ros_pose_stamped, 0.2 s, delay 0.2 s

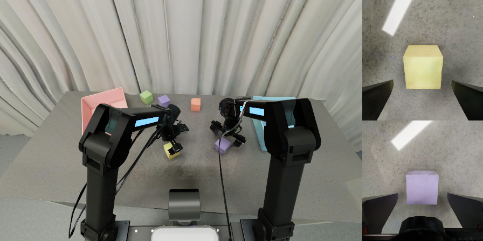R 378 -199 90, -1 1 -100, 68 73 0, 83. L 359 63 92, 3 -8 -100, 88 48 -1, 83. Camera -1 2 759, 60 1 -80, -1 -100 -2
right_pose: {position: {x: 0.3776, y: -0.1991, z: 0.0905}, orientation: {x: -0.365, y: -0.931, z: -0.002, w: 0.005}}
right_gripper: {position: 0.0829}
left_pose: {position: {x: 0.3586, y: 0.0634, z: 0.0924}, orientation: {x: 0.509, y: 0.859, z: -0.027, w: 0.036}}
left_gripper: {position: 0.0830}

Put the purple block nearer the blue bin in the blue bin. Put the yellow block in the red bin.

right_pose: {position: {x: 0.3783, y: -0.1998, z: 0.0621}, orientation: {x: -0.365, y: -0.931, z: 0.001, w: 0.007}}
right_gripper: {position: 0.0838}
left_pose: {position: {x: 0.3557, y: 0.0659, z: 0.0638}, orientation: {x: 0.510, y: 0.859, z: -0.028, w: 0.036}}
left_gripper: {position: 0.0837}
